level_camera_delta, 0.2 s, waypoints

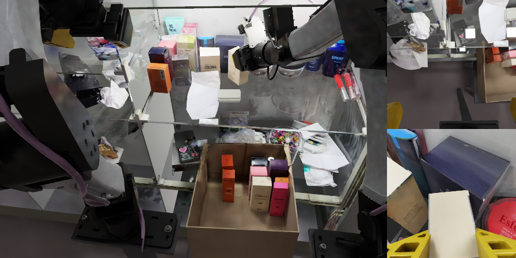R 103 462 735, -42 51 75, 87 0 49, 31. L -197 247 479, 7 88 46, 99 0 -15, 94. Camera 552, -6 71 70, 100 8 0

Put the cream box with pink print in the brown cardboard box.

R503446496519499507494 L500500500
